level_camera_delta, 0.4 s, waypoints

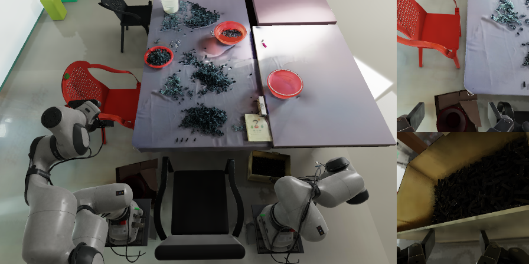R 544 1630 475, -39 65 66, 80 59 -12, 66. L -471 892 527, 1 90 44, 100 -3 4, 89. Camera 1756, -1 88 48, 100 1 0

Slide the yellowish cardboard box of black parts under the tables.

R499510519501500501499
